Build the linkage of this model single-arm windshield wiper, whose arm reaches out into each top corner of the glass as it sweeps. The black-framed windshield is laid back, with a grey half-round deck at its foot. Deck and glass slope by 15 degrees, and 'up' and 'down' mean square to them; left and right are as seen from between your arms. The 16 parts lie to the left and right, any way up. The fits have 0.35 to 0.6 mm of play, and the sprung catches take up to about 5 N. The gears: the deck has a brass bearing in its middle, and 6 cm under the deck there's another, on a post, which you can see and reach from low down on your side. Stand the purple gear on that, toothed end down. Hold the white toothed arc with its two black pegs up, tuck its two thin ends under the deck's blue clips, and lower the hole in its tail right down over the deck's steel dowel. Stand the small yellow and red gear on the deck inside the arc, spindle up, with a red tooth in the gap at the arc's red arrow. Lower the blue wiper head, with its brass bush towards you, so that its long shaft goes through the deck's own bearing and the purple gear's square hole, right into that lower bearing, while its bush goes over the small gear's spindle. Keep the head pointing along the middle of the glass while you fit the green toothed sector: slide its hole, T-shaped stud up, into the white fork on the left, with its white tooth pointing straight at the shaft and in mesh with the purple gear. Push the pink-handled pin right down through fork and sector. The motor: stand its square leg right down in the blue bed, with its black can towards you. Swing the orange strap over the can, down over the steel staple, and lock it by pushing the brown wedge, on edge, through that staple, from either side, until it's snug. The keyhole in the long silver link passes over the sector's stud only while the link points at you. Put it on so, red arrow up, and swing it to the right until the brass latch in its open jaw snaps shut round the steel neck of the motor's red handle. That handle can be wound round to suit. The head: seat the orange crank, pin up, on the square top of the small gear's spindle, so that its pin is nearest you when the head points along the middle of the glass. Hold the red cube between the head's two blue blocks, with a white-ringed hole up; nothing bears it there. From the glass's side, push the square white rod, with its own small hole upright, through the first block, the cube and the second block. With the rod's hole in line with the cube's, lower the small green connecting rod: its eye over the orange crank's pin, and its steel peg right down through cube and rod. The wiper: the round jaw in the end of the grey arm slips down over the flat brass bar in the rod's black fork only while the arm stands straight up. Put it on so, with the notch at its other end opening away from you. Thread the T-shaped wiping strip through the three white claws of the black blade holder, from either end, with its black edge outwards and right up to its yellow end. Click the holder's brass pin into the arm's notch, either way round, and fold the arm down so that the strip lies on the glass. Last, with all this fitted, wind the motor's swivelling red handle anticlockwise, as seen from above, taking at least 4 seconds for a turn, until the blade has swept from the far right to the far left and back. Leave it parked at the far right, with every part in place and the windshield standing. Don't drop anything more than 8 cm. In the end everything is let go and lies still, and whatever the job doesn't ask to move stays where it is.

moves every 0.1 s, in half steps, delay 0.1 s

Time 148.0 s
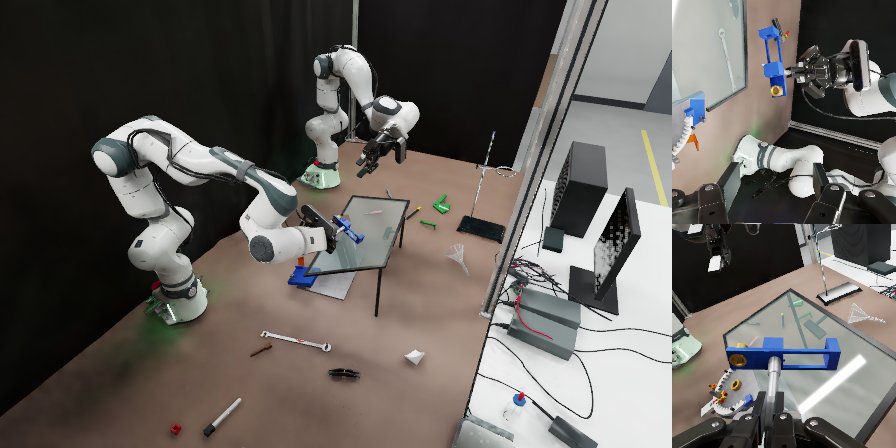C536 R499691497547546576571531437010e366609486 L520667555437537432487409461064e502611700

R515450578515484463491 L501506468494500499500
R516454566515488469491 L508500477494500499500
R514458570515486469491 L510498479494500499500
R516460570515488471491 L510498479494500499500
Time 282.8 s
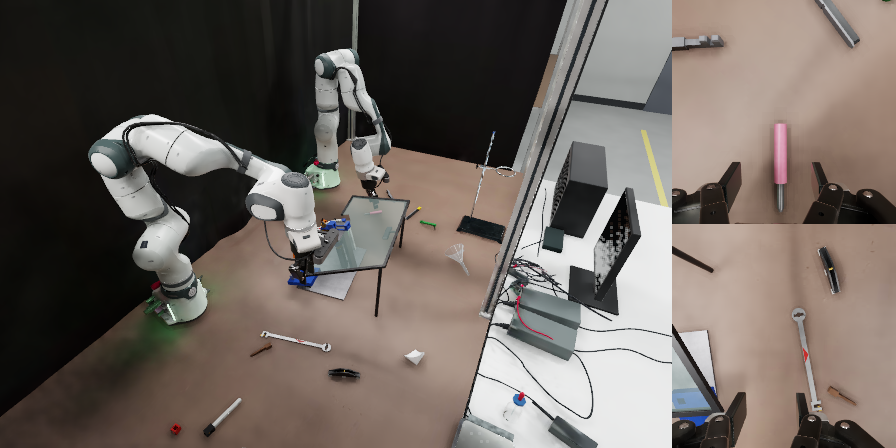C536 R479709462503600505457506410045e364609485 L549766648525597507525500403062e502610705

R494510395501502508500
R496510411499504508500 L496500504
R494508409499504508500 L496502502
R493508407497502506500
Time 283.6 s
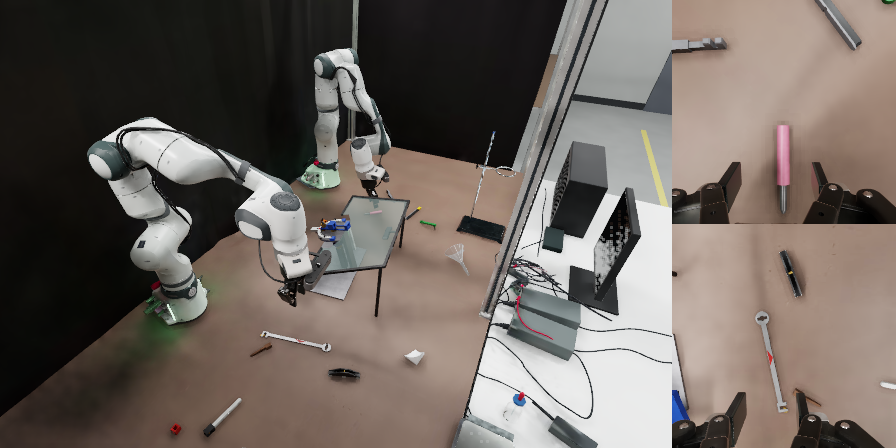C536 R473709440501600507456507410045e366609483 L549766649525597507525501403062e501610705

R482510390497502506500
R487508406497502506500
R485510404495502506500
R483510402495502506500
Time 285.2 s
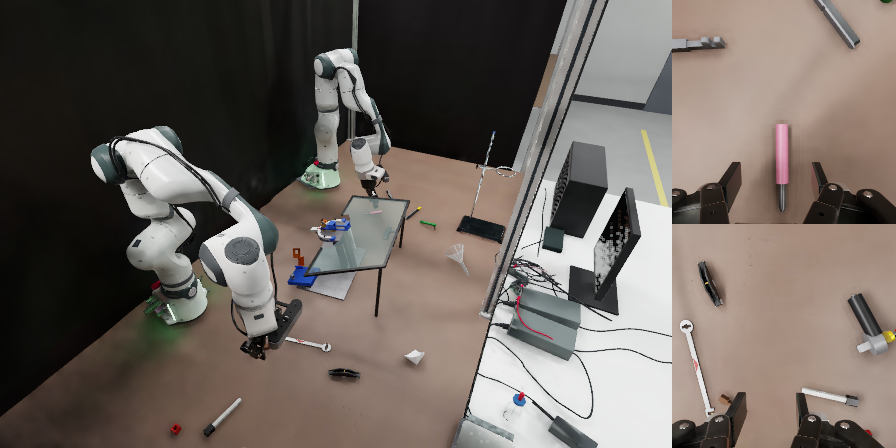C536 R457710398501600507456507410045e374611475 L549765649525597507525500403062e501610705

R470510389497502506500
R474510407497502506500
R471510403499502508500
R469510399499502508500
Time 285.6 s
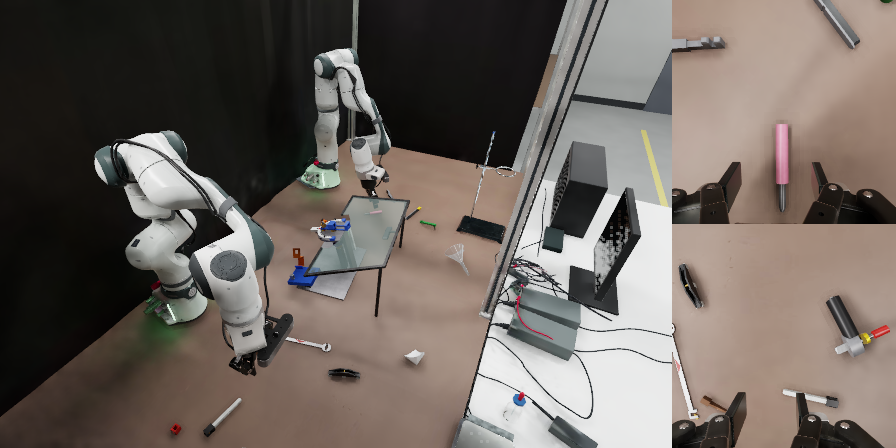C536 R453710387502600506456506410045e377612472 L549765649525597507525500403062e501610705

R468510393497502508500
R473510405497502508500
R474512413497502508500
R479510422499500508500
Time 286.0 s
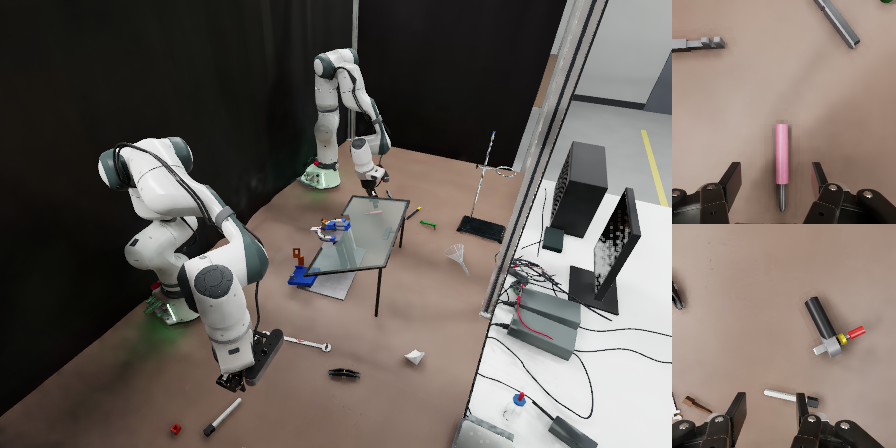C536 R449710376502600506456506411045e381614469 L549765649525597507525500403062e501610705

R481510428499500508500
R480510432499502508500
R482510438497502508500
R483510444497502506500
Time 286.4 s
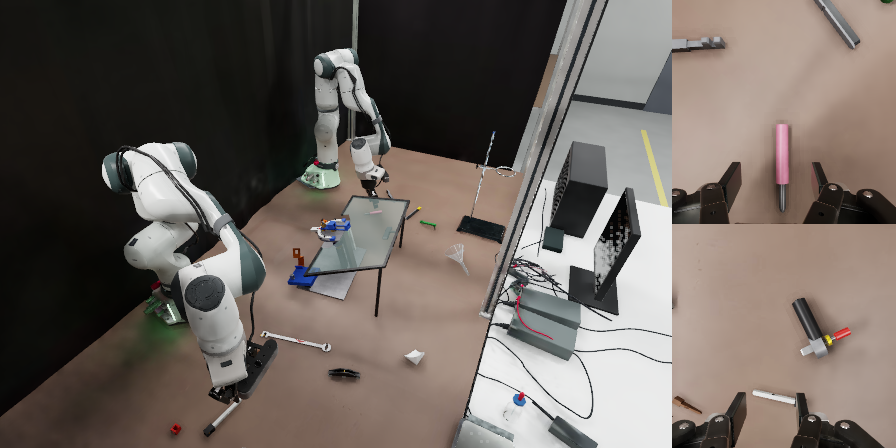C536 R447710370501600506456506410045e384615466 L549765649525597507525500403062e501610705

R485510448499502506500
R484510450499502506500
R484510450499502508500
R484512450499500508500
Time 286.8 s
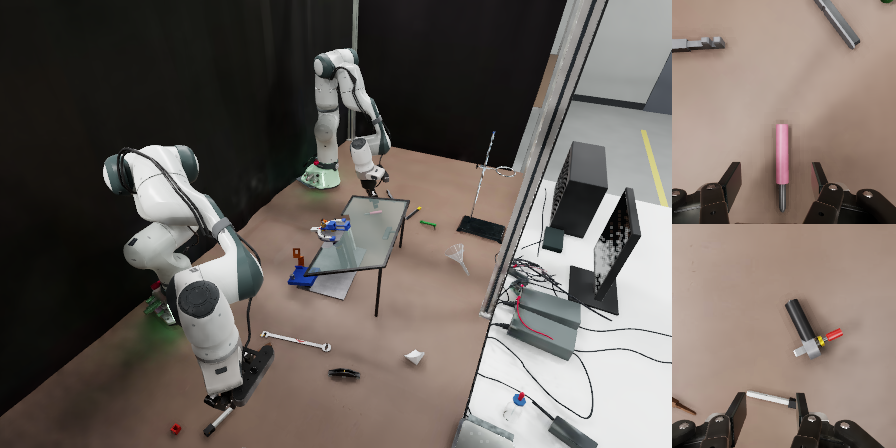C536 R445710367502600506456506411045e385616465 L549765649525597507525500403062e501610705

R486512457499500508500
R489512463497502508500
R489512467497502506500
R491510469497502506500
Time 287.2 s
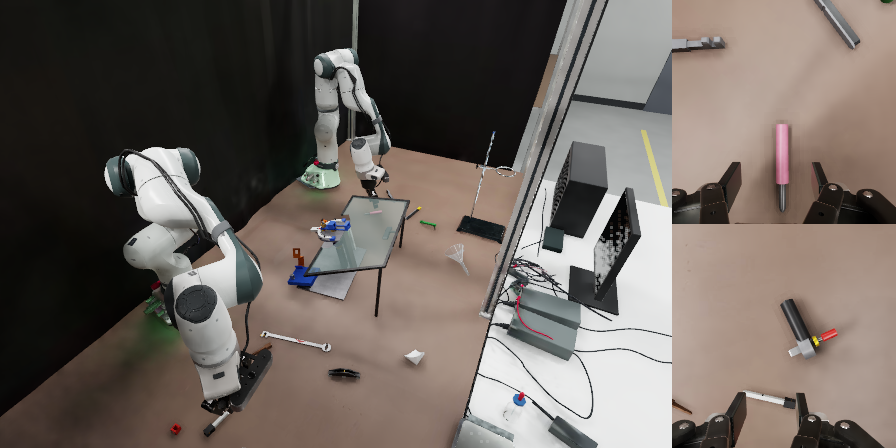C536 R445711365501600506456506410045e386617464 L549765649525597507525500403062e501610705

R491510469497502506500
R491510469497502506500
R492510473499502506500
R494508479
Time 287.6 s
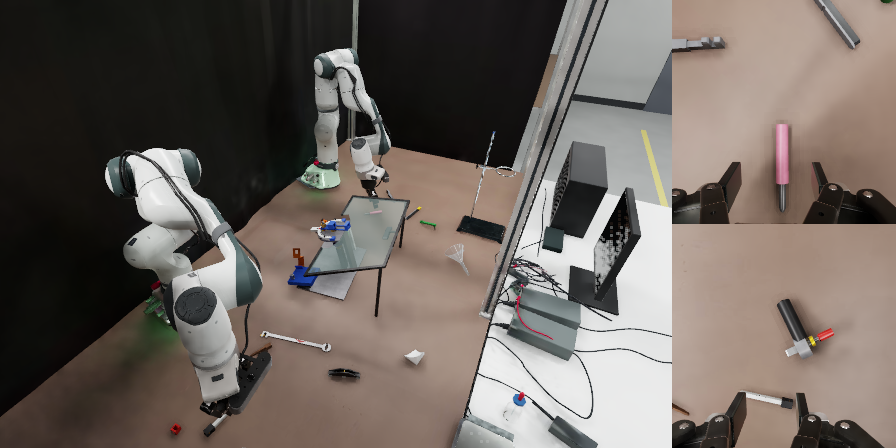C536 R444711363500600506455505411045e387617463 L549765649525597507525500403062e501610705

R497506490
hold
R502496502
R500494504
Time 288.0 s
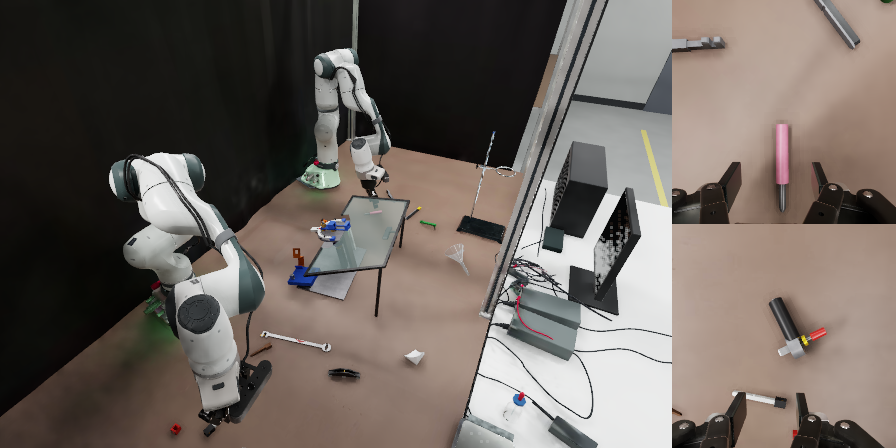C536 R444713360498600506455504411045e390619461 L549765649525597507525500403062e501610705

R499494506
R499496506
R499498506
R499498506
R497498506
R497498506
R497498506
R497498506
R498500504
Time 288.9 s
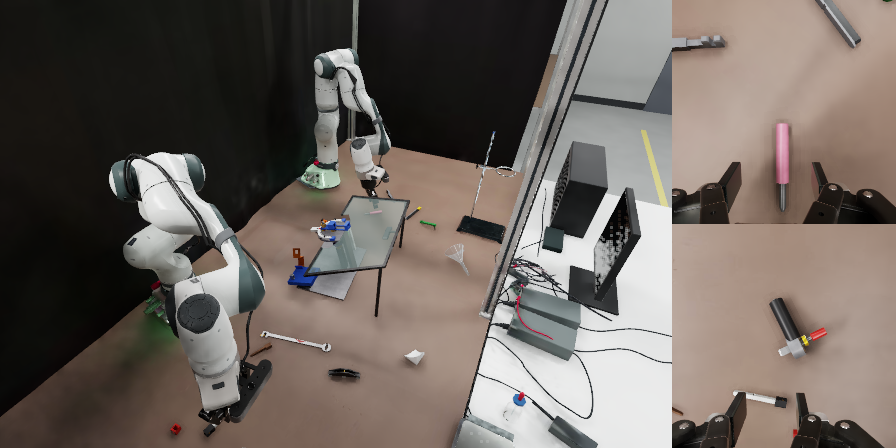C536 R444712360498600506455505411045e390619461 L549766649525597507525500403062e501610705

R498502504
R498502504
hold
hold
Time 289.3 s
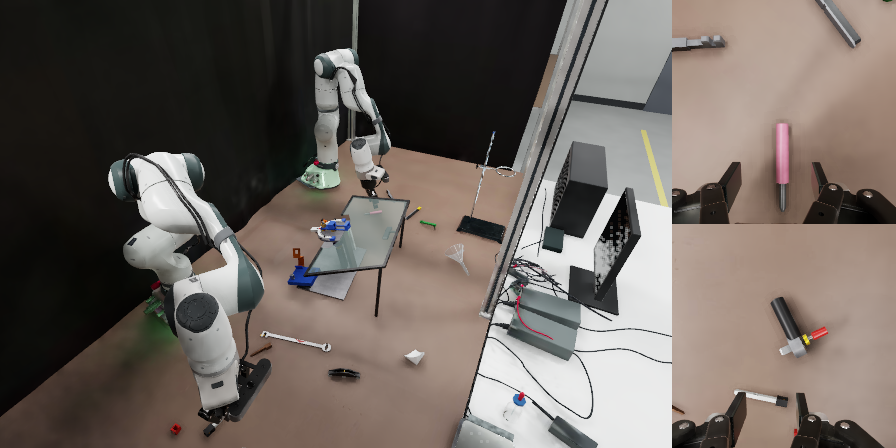C536 R443712361498600506455505411045e389619461 L549766649525597507525500403062e501610705

hold
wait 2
L504516498
L506530497
L505532494
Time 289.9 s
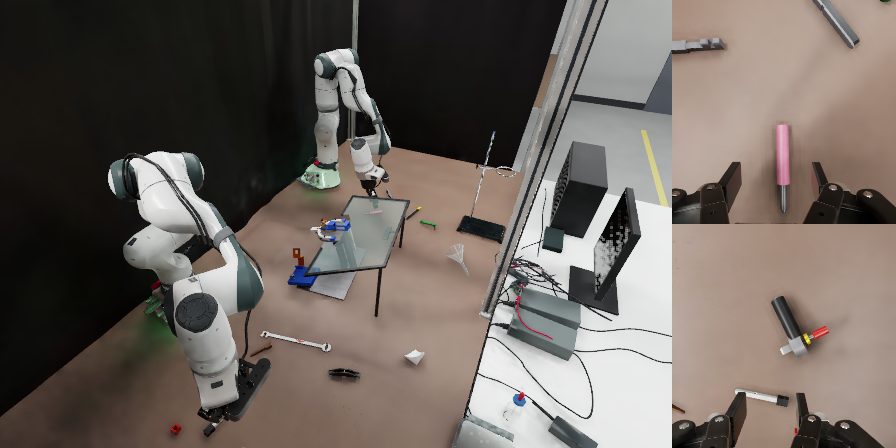C536 R443712361498600507455505411045e389619461 L549766649526596507523500403062e503611705

L505538492500494504500
L507538493500494504500
L511534493500494502500
L509524495500494502500
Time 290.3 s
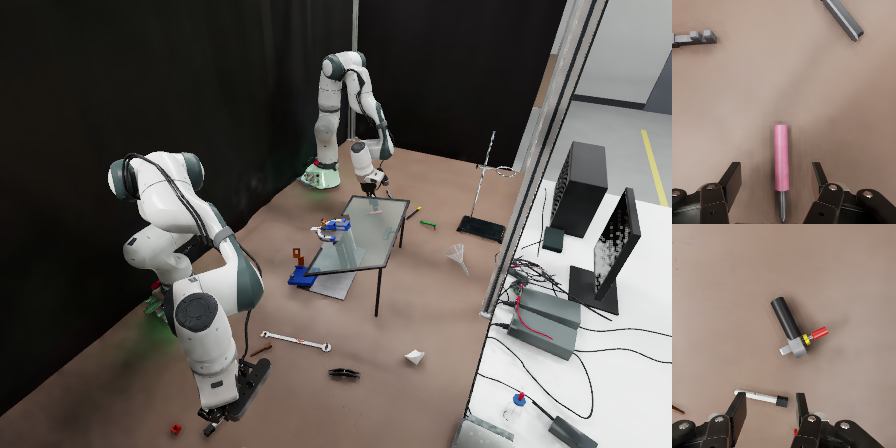C536 R443712361499600506455505411045e389619461 L549771649525597506523500403062e511613704

L509520495
L509516495
L508512497
L508512497502496496500
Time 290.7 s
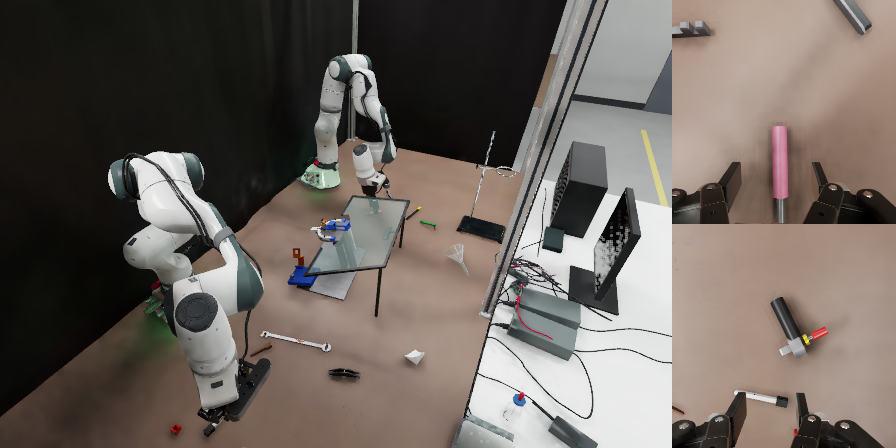C536 R443712361499600506455505411045e389619461 L550774649524597505523500403062e517615704

L508514497
L509512495
L507508493
L505504492
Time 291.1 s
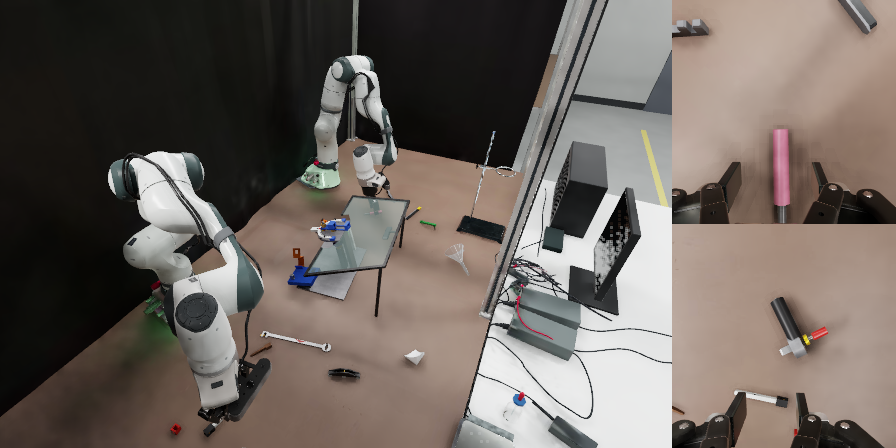C536 R443712361499600506455505411045e389619461 L551776649524597506524500403062e520616703

L505500492
L507498495
L507496495
L504498496
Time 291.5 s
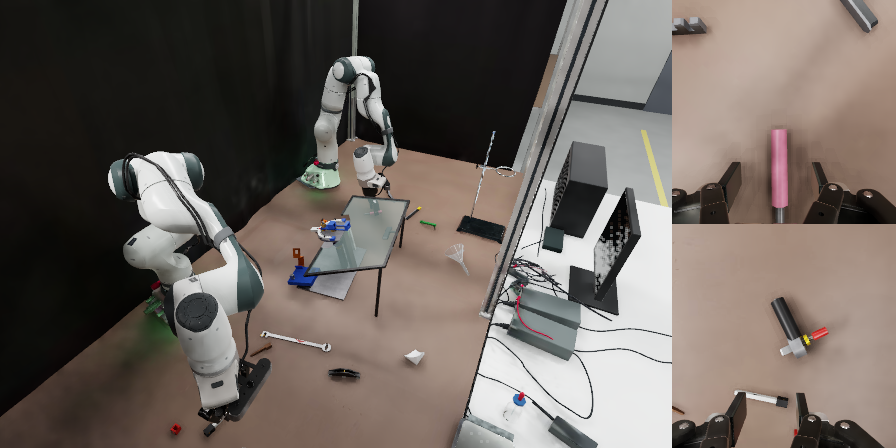C536 R443712361499600506455505411045e389619461 L551777649524597506524500403062e521616703

L502498496
hold
hold
hold
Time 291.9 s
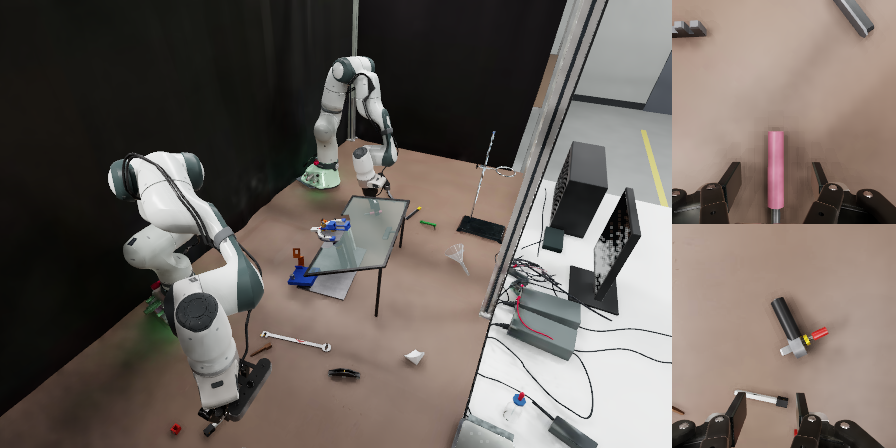C536 R443712361499600506455505411045e389619461 L551776648525597507525500403062e521616703

L500500502500500500460
L500500502500500500460
L500500502500500500460
L500500502500500500460
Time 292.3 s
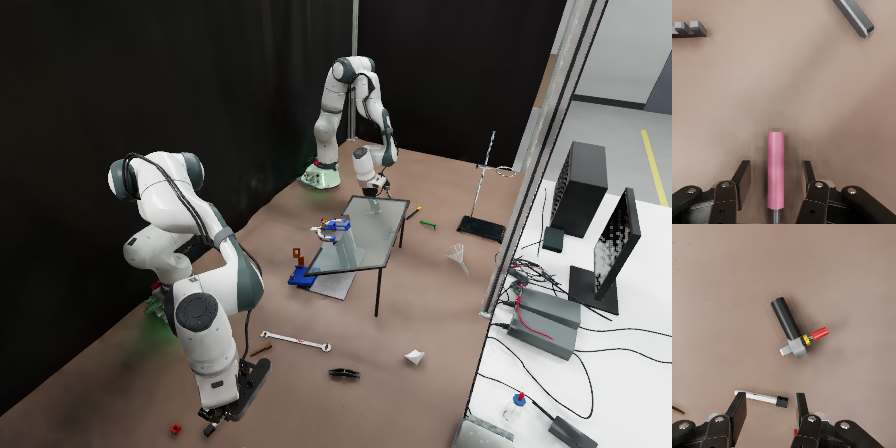C536 R443712361499600506455505411045e389619461 L551776648525597507525500403038e521616703

L500500502500500500470
L498500502500500500478
L498500502500500502488
L498500502500500502488
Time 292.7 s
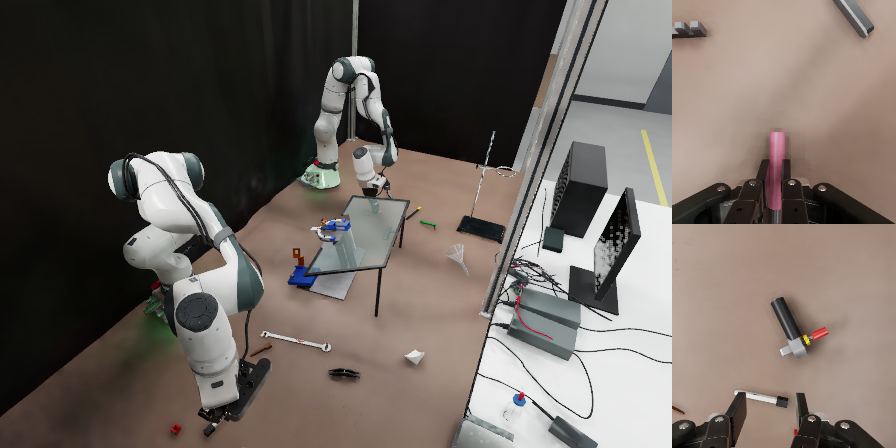C536 R443712361499600506455505411045e389619461 L552776648525596507525500403013e521616703

L498500502500500502488
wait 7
L496500500
hold
hold
hold
R512494527502498498500 L496480500
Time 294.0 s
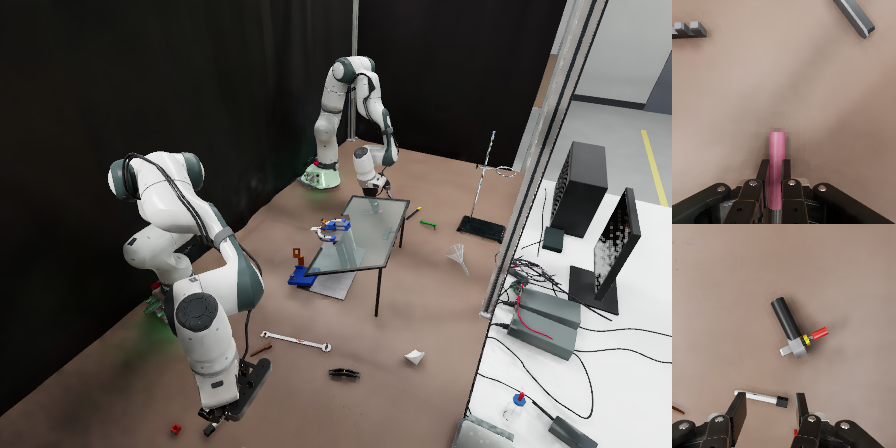C536 R443712361499600506455505411045e389619462 L552776648525597507525500403013e521616703

R521488554506498497500 L496460498
R531482581509498495500 L500438500
R523480572509500495500 L509440507501502492490
R521474582511500493500 L514420505501512486490
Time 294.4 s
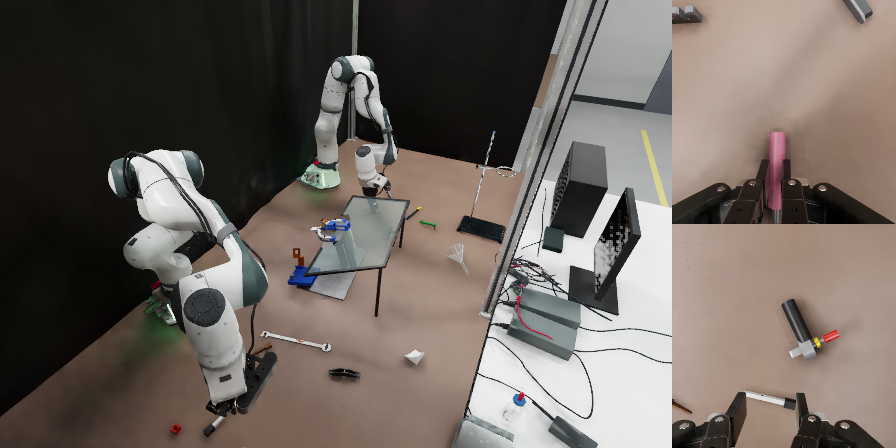C536 R447712366499600508457507410045e388618463 L549774646518598506526502403013e518615703

R518472588513500493500 L508408501501518486490
R521472598513502493500 L503394494503524486490
R517476580511502495500 L510410503502520482490
R518476584511502493500 L506406497502524480490
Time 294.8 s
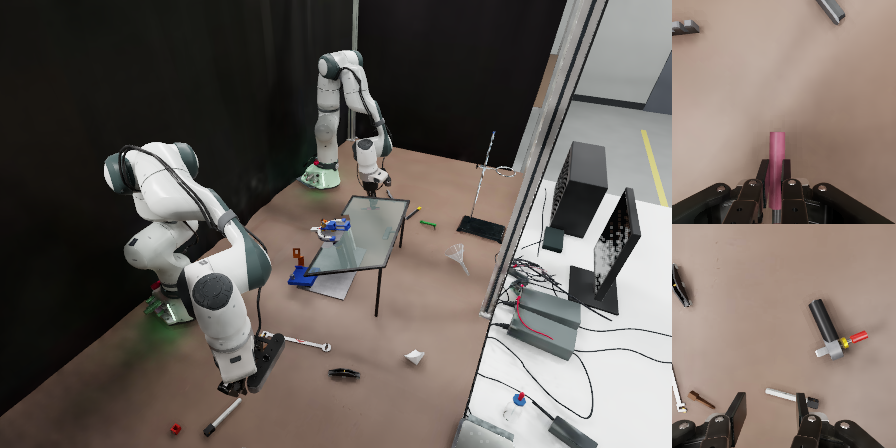C536 R451709377502599512459511410045e384615467 L548765644516599505518502402013e504611704

R520476588513502493500 L497404488501528484490
R523474599515502493500 L490398481503532488490
R519476580513504493500 L495416486503524490490
R523474582513504493500 L494414481501524490490
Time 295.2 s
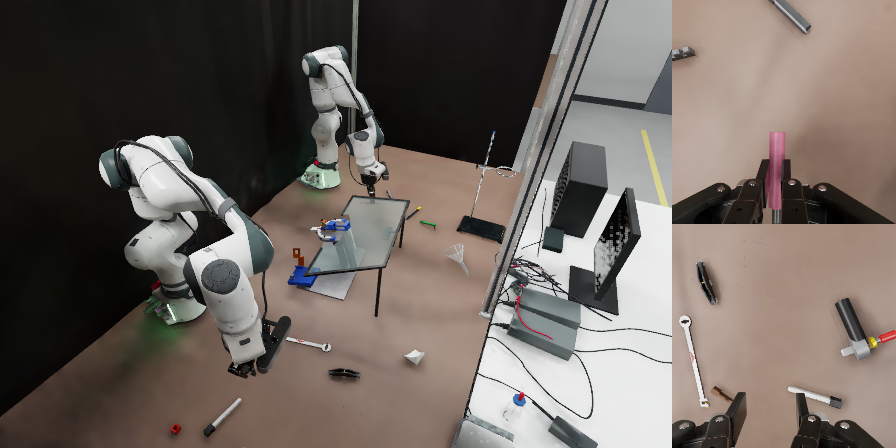C536 R454707387503599515461515409045e380613470 L546755641519598503504502400013e487609708

R524474589515504491500 L490414477501528492490
R527472601517502490500 L485408470500532496490
R521476582515502491500 L488420477498524496490
R520474584515502491500 L486418473498524496490
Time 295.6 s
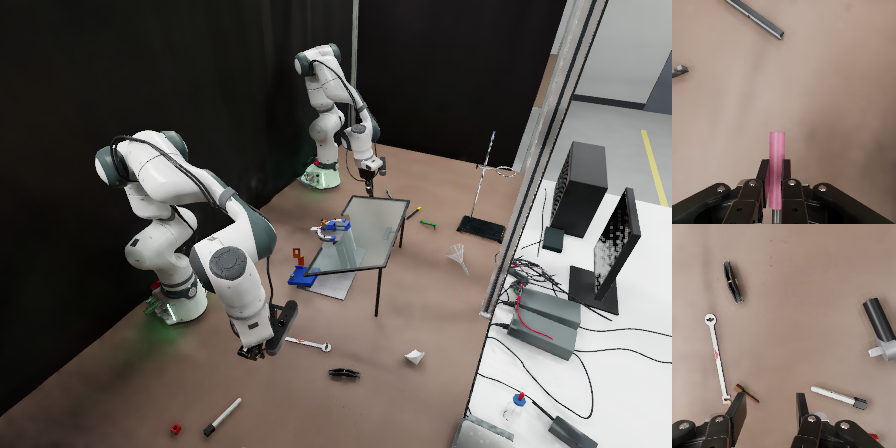C536 R458704398505598520462520410045e377612473 L544747638520598500490502401013e479609713

R524472591515504491500 L483416470496528496490
R527470601517504492500 L479410464496532498490
R521474582513504493500 L482424472496524498490
R520474584515504491500 L481424470496524498490
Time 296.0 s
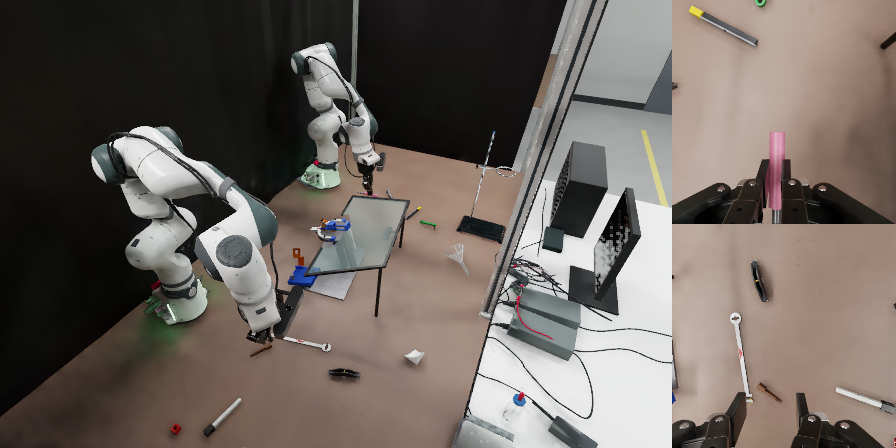C536 R462702408508597524464525410045e373611476 L542738633520598496475501403013e475609719

R522472588515504491500 L479424470494528497490
R525470599517502492500 L473418463494532497490
R519474580515502493500 L478430474494524497490
R520472584515502493500 L476428474494524497490
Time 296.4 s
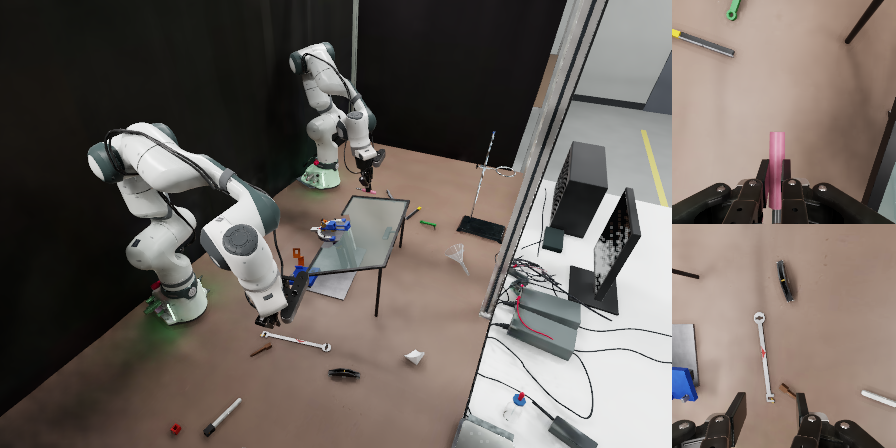C536 R465700419510595528465530411045e370610478 L539731628519598491462500408013e473610723

R520470588515504491500 L476428472494526499490
R523468601517504492500 L473424465492532499490
R517472582515504493500 L478434474492524499490
R516470584515504493500 L476436474492524499490
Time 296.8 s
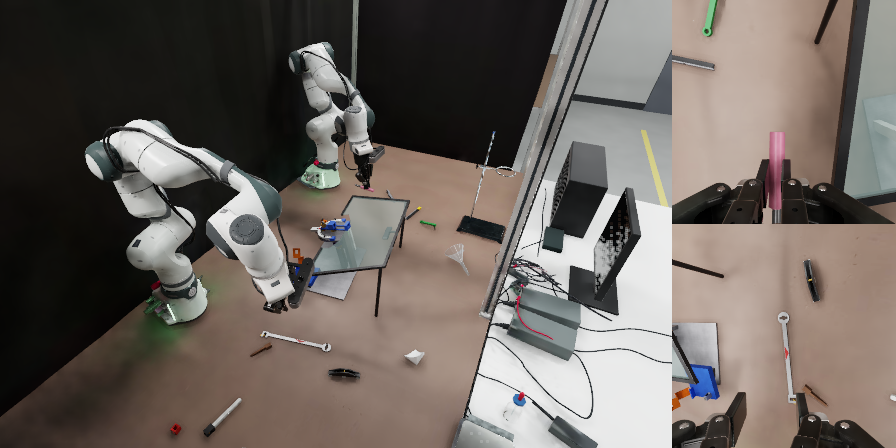C536 R469697430512594533467535412045e367610480 L536725623518597486449497414013e472610726

R518470586515504491500 L472434473492526499490
R523468599517502492500 L469430469490532499490
R517472578515502493500 L474438476492524499490
R519472580513502493500 L474440478490524499490
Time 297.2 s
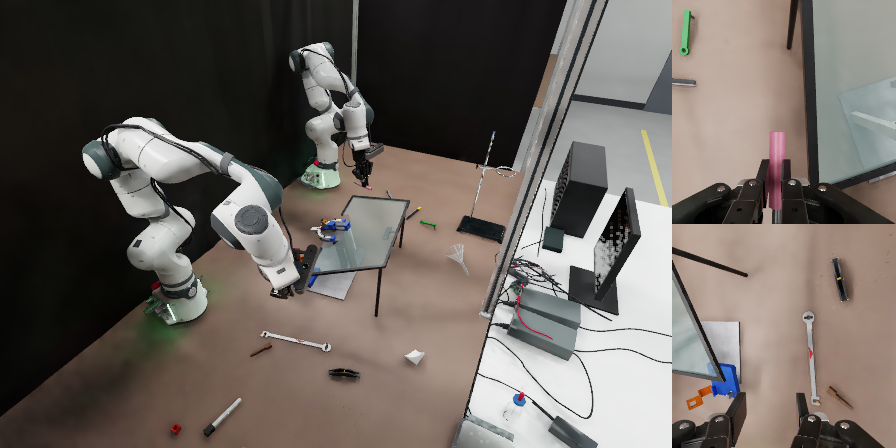C536 R472695441514592537469540414045e364609482 L534719619516597481437495422013e472610729

R520470584515504493500 L472440475490526497490
R523468597517504492500 L471436469488532497490
R517472576513504493500 L476442476490524497490
R519472578513504493500 L476442474488524499490
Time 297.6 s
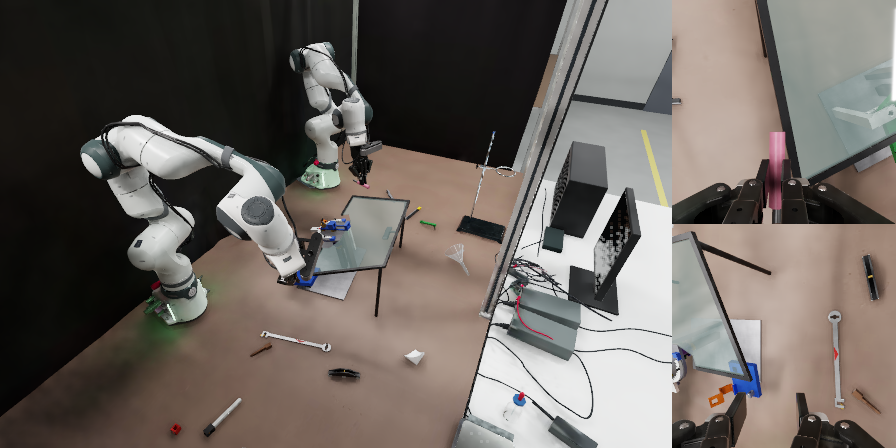C536 R475692452515590542471544415045e362609483 L531715615514596475427493432013e473610732

R521470582515504491500 L475442472486526497490
R525468595515504491500 L471440467484530497490
R519472574513504493500 L476448474486524497490
R519472576513504493500 L474448474486524497490
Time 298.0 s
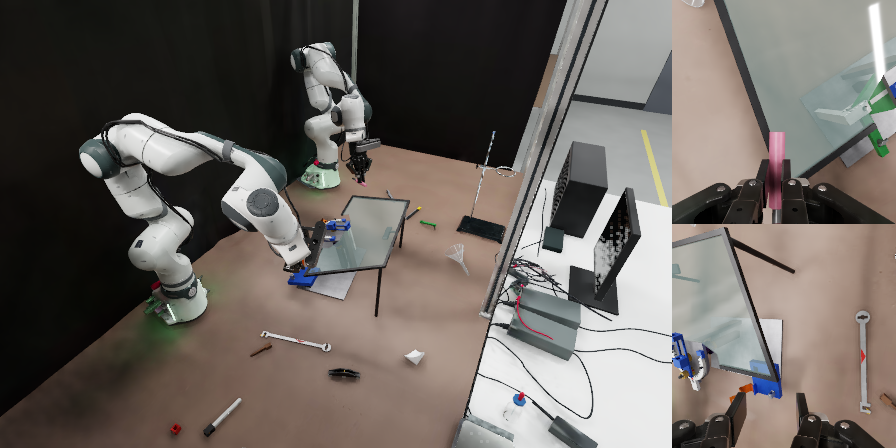C536 R478690463517587546473549417045e360609485 L528710611512594469419492442013e474610734

R521470582515504491500 L475448472486526497490
R524468593517504492500 L471444467484530497490
R517472574513504493500 L476450476486524499490
R517472576513504493500 L474450476484524499490
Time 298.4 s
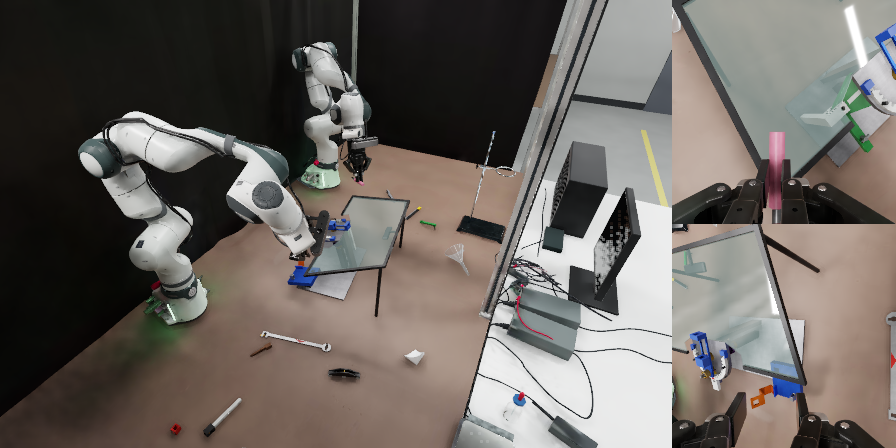C536 R481687474519585550476553419045e358609486 L526707607510593463412491454013e475610735

R519470580515504493500 L474450474482526496490
R522466592517504492500 L471448469480530494490
R517472572513504493500 L474456478486522497490
R517472576513504493500 L472458479484522497490
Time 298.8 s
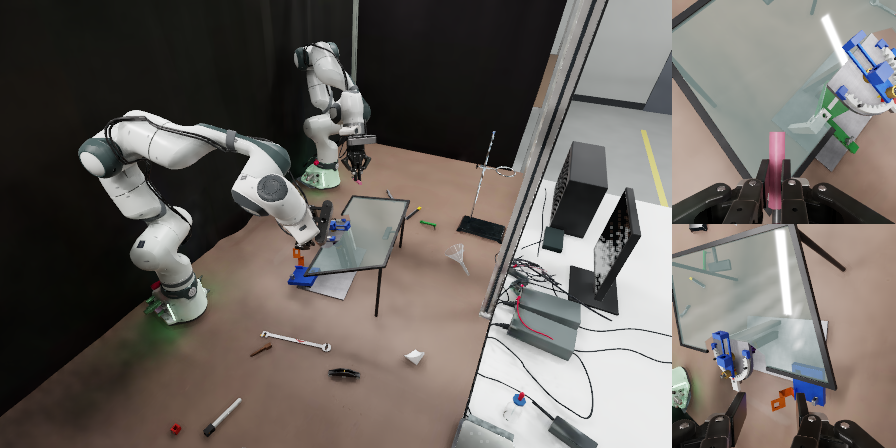C536 R484685485521582554478557421045e357609486 L523703602507590457406491467013e478610737

R517470580515504493500 L472458475484526497490
R520468592517504494500 L471454471480530494490
R515472572512504495500 L474462480484522497490
R515472576512504495500 L474464480484522497490
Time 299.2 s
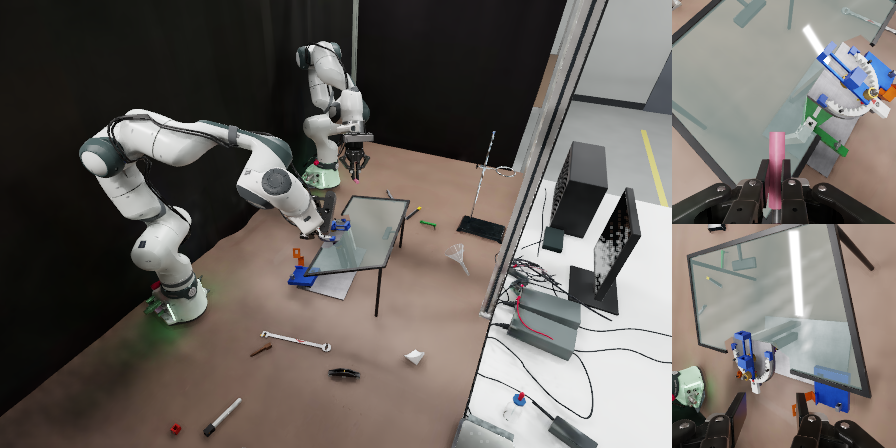C536 R487683496522579557480561423045e357609487 L521700599504587450402492479013e480610738

R517470580515504493500 L472466477482524496490
R520468592517504494500 L468466473480528494490
R513472572514504495500 L474472480484522497490
R513474574514504495500 L472472477484522497490
